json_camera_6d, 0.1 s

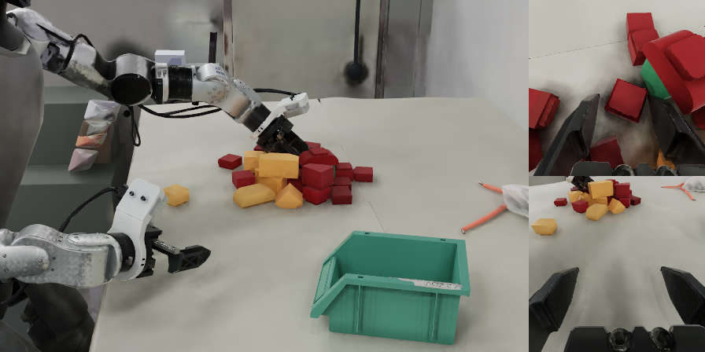R -115 92 1003, 57 -2 82, 79 27 -55, 82. L 76 -25 1330, 74 66 12, -18 37 -91, 49. Camera 516, 0 -92 -39
{"right": {"position": [-0.115, 0.092, 1.003], "rotation": [0.208, -0.963, -0.173, 0.794, 0.270, -0.545], "gripper": 0.082}, "left": {"position": [0.076, -0.025, 1.330], "rotation": [0.649, -0.649, -0.397, -0.184, 0.373, -0.910], "gripper": 0.049}}

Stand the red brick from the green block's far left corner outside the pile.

{"right": {"position": [-0.115, 0.092, 1.003], "rotation": [0.208, -0.963, -0.173, 0.794, 0.269, -0.545], "gripper": 0.082}, "left": {"position": [0.076, -0.025, 1.330], "rotation": [0.649, -0.648, -0.398, -0.184, 0.373, -0.909], "gripper": 0.044}}
